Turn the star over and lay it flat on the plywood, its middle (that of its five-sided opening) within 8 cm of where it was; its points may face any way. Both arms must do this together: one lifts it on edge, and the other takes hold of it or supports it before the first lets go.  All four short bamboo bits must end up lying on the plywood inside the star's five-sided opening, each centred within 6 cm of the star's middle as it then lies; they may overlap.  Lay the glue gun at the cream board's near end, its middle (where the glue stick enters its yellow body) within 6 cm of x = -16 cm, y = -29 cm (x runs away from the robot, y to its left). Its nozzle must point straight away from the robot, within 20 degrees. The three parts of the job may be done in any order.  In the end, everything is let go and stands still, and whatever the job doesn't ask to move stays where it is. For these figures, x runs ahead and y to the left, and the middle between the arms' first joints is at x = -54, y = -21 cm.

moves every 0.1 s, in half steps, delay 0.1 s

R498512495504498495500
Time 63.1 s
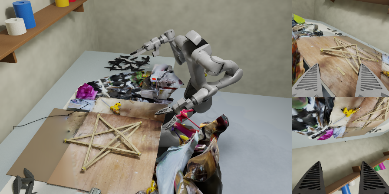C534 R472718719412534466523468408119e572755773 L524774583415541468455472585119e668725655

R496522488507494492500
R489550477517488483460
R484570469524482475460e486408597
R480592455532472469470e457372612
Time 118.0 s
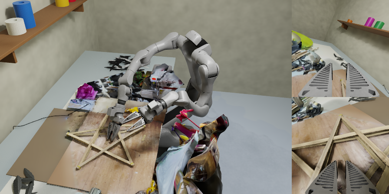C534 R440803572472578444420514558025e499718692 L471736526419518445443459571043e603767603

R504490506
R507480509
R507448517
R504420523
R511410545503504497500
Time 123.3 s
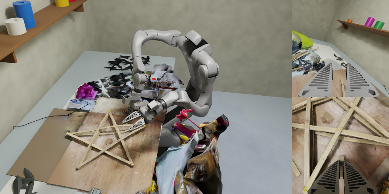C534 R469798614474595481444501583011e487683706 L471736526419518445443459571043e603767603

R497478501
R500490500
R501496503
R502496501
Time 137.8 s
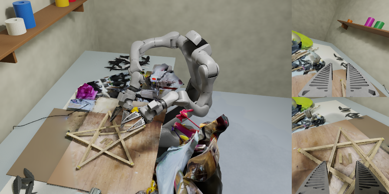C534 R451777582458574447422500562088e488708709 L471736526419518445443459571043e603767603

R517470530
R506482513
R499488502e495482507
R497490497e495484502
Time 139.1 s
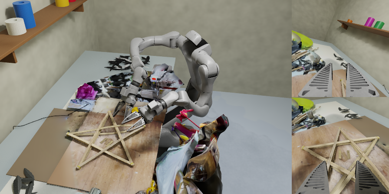C534 R455772588458573447422501562088e486705716 L471736526419518445443459571043e603767603

hold
hold
hold
hold
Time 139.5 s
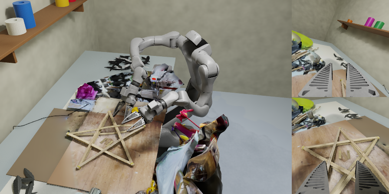C534 R455772588458573447422501562088e486704716 L471736526419518445443459571043e603767603

hold
hold
hold
hold
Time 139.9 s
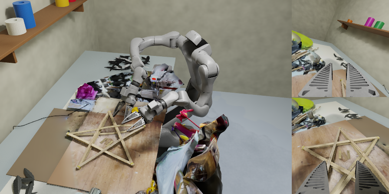C534 R455772588458573447422501562088e486704716 L471736526419518445443459571043e603767603

hold
hold
hold
hold
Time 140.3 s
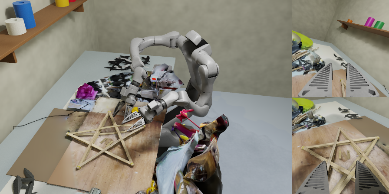C534 R455772588458573447422501562088e486704716 L471736526419518445443459571043e603767603

done
